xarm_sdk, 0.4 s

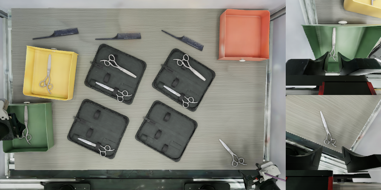R 121 -464 71, 53 21 -82, 41 -91 3, 69. L 295 488 61, 32 1 -95, 4 -100 0, 33. Camera 450 -5 844, -3 -2 -100, 1 -100 2
right.set_servo_cartesian([121.0, -464.2, 71.1, 178.2, -34.5, 25.3])
right.set_gripper_position(634)
left.set_servo_cartesian([295.4, 487.7, 60.5, 179.8, -18.8, 2.3])
left.set_gripper_position(300)

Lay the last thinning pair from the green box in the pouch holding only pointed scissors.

right.set_servo_cartesian([129.2, -444.7, 57.4, 180.7, -39.7, 25.0])
right.set_gripper_position(630)
left.set_servo_cartesian([295.6, 488.0, 58.1, 179.7, -18.6, 2.1])
left.set_gripper_position(310)
